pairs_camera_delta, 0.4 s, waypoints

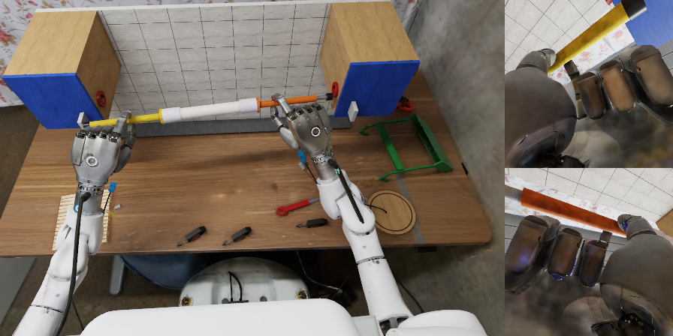R 50 -156 769, -53 -65 54, -13 69 71, 11, tips -39 -156 236, -40 -176 238, -19 -147 138, 2 -150 134, 22 -156 126. L -282 -111 740, 9 -74 67, -9 -67 -73, 12, tips -67 158 222, -68 180 224, -35 155 128, -17 158 123, 1 165 116. Camera 903, 0 -52 -85

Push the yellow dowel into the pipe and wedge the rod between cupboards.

R: position x=-2 y=-11 z=+9 rotation rx=+0.0 ry=-0.1 rz=-1.2 grip=-11 thumb thumb_x=-1 thumb_y=+1 thumb_z=+1 index index_x=+0 index_y=+1 index_z=+0 | L: position x=+0 y=-9 z=+5 rotation rx=-0.5 ry=-0.3 rz=-0.7 grip=-12 thumb thumb_x=+0 thumb_y=-1 thumb_z=+0 index index_x=+0 index_y=-1 index_z=+0 ring ring_x=+0 ring_y=+0 ring_z=+0
